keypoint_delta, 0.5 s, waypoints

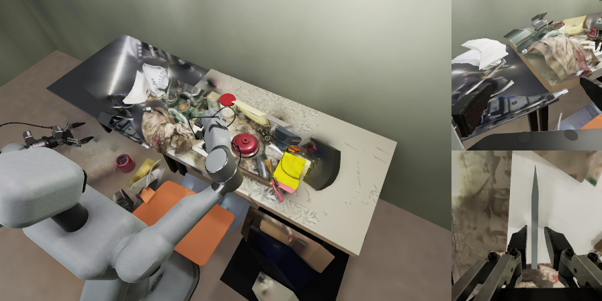R -101 1084 637, -10 99 6, 44 -1 90, 24. L -677 909 653, 75 27 61, 62 4 -78, 100. Camera 1099, 0 86 51, 100 0 0

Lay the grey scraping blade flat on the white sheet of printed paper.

R501433468498499494504499505
